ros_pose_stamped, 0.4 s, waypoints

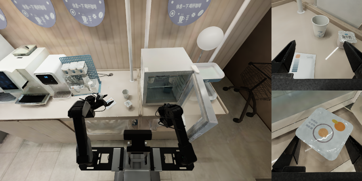R 423 -295 31, 80 -40 -45, -45 -89 0, 79. L 467 248 155, 71 -66 -27, -68 -73 1, 90. Camera -113 -4 965, 64 1 -77, 0 -100 -2
right_pose: {position: {x: 0.4231, y: -0.2955, z: 0.0313}, orientation: {x: 0.827, y: -0.199, z: 0.513, w: 0.120}}
right_gripper: {position: 0.0787}
left_pose: {position: {x: 0.4669, y: 0.2476, z: 0.1547}, orientation: {x: 0.742, y: -0.289, z: 0.562, w: 0.223}}
left_gripper: {position: 0.0900}

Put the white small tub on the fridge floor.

right_pose: {position: {x: 0.4231, y: -0.2952, z: 0.0312}, orientation: {x: 0.828, y: -0.197, z: 0.512, w: 0.120}}
right_gripper: {position: 0.0796}
left_pose: {position: {x: 0.4577, y: 0.2535, z: 0.1664}, orientation: {x: 0.743, y: -0.283, z: 0.566, w: 0.219}}
left_gripper: {position: 0.0914}
